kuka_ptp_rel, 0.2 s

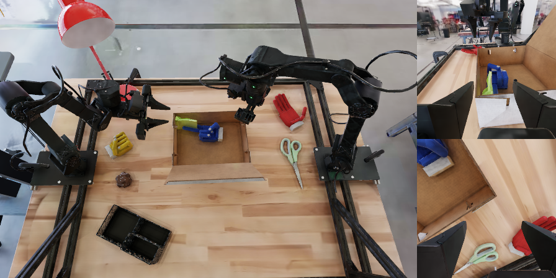R joints -26 109 92 -77 5 5, 164 -161 130, 4 -10 -99, 85 -52 9, 67. L joints 48 98 18 66 50 14, 157 138 118, -5 -99 -16, -100 6 -5, 45. Camera -253 8 834, 40 -2 -92, -2 -100 1

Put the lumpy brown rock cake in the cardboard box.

R: PTP_REL {A1 -1.05, A2 -1.00, A3 -1.70, A4 1.10, A5 -0.38, A6 -0.06}
R: GRIP(67.7)
L: GRIP(44.2)
